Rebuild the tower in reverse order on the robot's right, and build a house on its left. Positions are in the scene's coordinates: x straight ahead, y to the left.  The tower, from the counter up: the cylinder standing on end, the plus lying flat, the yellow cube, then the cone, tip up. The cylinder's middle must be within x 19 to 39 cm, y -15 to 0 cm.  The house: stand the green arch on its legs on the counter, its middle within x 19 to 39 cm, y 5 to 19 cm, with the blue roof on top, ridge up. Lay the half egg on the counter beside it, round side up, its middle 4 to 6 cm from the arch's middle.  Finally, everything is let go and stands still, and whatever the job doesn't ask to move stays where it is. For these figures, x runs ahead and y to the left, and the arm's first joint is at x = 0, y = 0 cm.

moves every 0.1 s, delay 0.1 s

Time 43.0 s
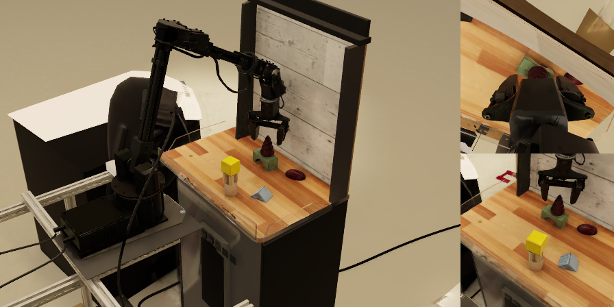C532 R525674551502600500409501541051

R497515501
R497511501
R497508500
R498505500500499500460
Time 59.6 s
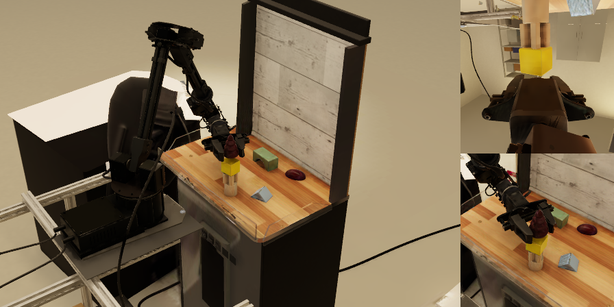C532 R504663520527505404404502473034

R499507501
R499506501
R499504501501499500517
R499503501501499499517
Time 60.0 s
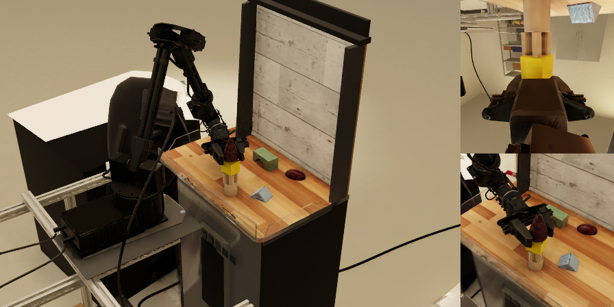C532 R504665520527505404404501473034

R499502501501500500515
R499502501
R499502501
hold
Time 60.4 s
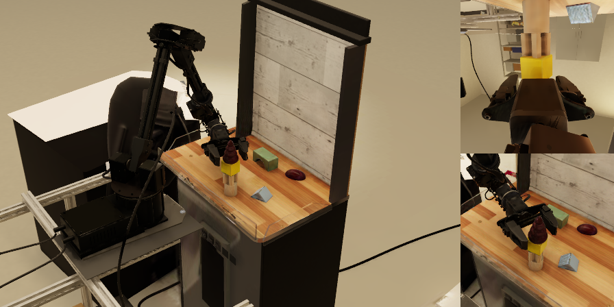C532 R504665520528505404404502472050

hold
R499493506502500499500
R499484511503500499500
R495480517504500501500
R490480521505500504500
R497485513509500504500
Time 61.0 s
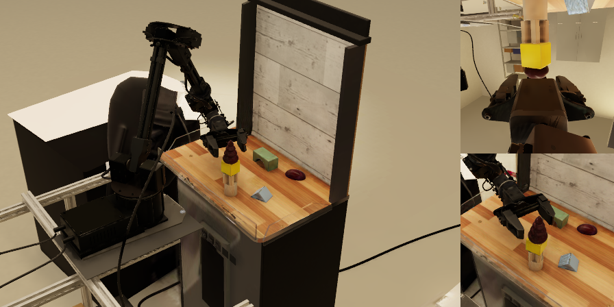C532 R503661524527508404404502473050

R507488505512499504500
R514489506514498505500
R519491510517497506500
R520496512518497507500
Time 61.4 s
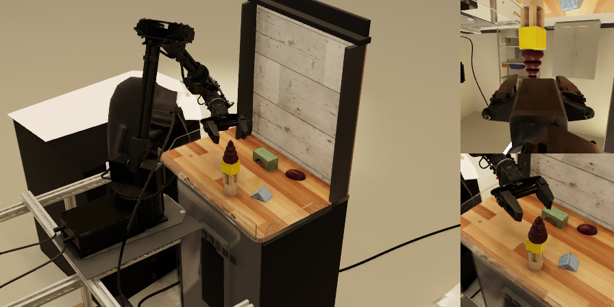C532 R504657527528521406404499471050

R519500511518498507500
R518503510518498507500
R518504509518498507500
R518504508518498507500
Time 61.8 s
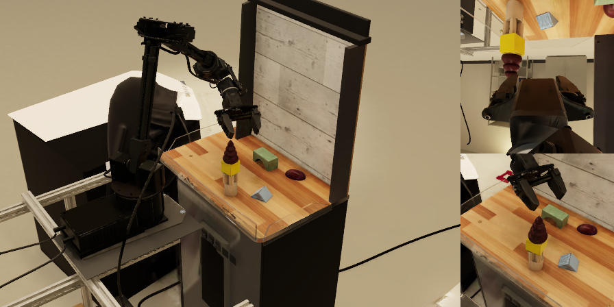C532 R511657532529546416406496465050

R518504508518498506500
R518505508517497506500
R517506509517497507500
R515507509518498507500
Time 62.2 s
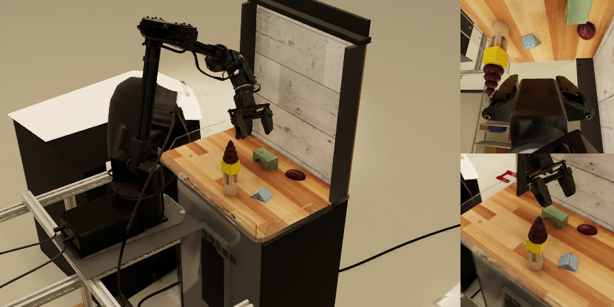C532 R519661536526570434409495459050

R515508509518498506500
R513512510516497507500
R512515511515497508500
R509516512516498507500
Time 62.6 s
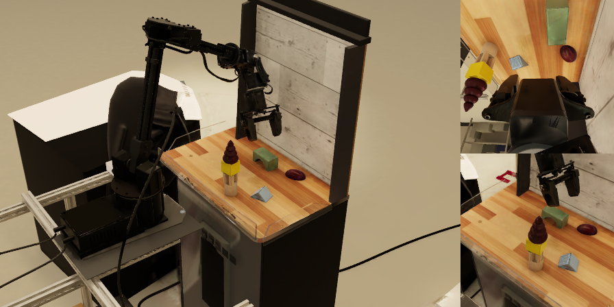C532 R523665541519587454412495454050

R507514513516498507500
R502517511515498508500
R499519509515498508500
R499512503508499505500
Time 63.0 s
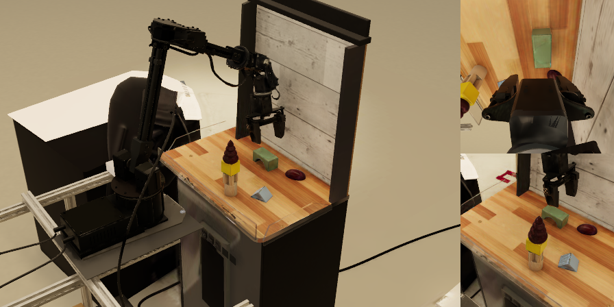C532 R525670546513596475414498450050

R499511502506500504500
R498514505509498505500
R498514504509498505500
R499510501505500504500
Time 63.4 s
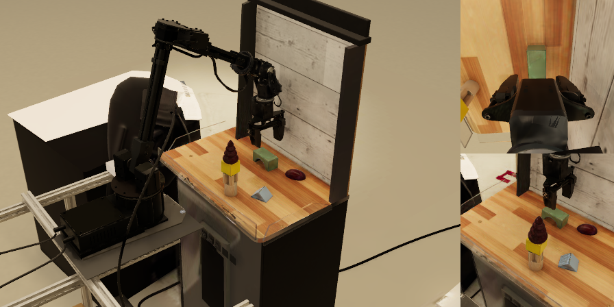C532 R525675551506599492416501446050

R500509499504500503500
R500509500504499503500
R499509499504500503500
R499508499503500502500
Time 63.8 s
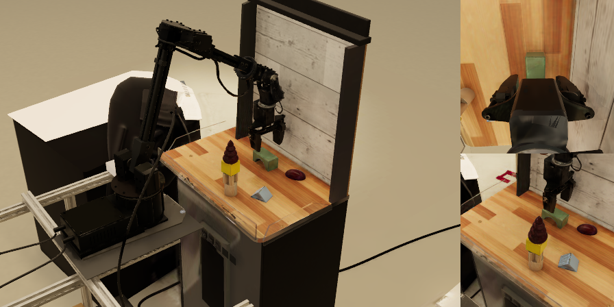C532 R525678552502600499416502445050

R499503499
R499498501500499499500
R499498501
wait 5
R496511500500500501500
R493521501500499502500
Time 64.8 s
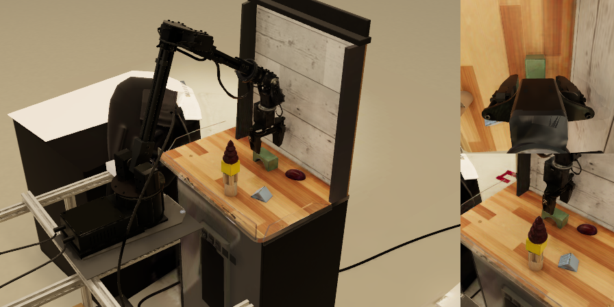C532 R525679552502600501416502445050

R495521501
R496519501
R498513500
R499509500
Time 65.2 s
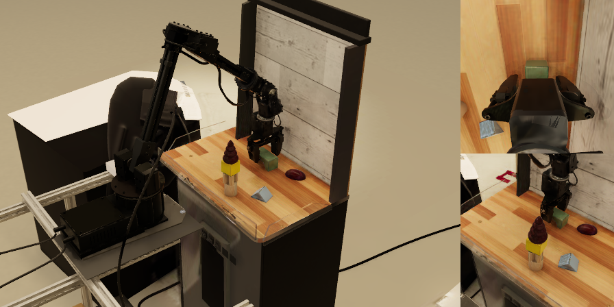C532 R524685552502600501416502445050

R499505501500499500460
R498503501500499500460
R499502501500499500465
R499502501500499501471
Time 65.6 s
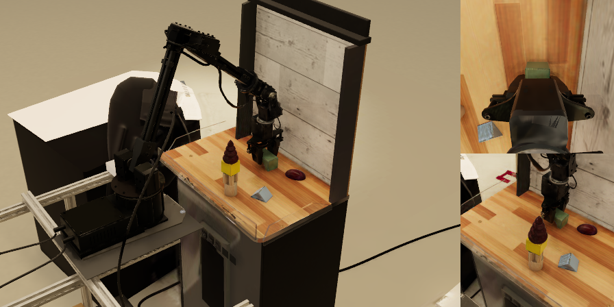C532 R524687552502600501417502445030

R498502501500499501471
R499501501500499500471
R504487502501500498490
R509472504503501496490
R494478504501500499490
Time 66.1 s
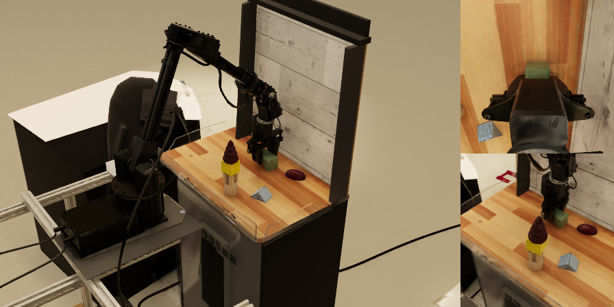C532 R524687552502600501417502445030

R480489502498499502490
R478497501497498503490
R480501505499498501490
R485501507501499499490
